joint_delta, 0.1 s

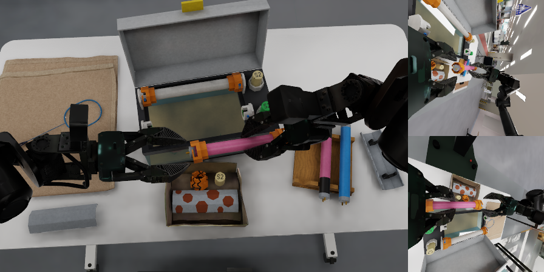R joints -61 -59 67 -119 -25 33 52, 423 -82 185, 6 60 -80, 98 13 17, 24. L joints -72 61 -109 -99 70 -20 -36, 404 41 185, 10 -97 -22, -97 -14 18, 51. Camera 152 5 824, 41 0 -91, -2 -100 -1

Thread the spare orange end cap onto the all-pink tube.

R492520500517499511512493 L482538498484490515486502
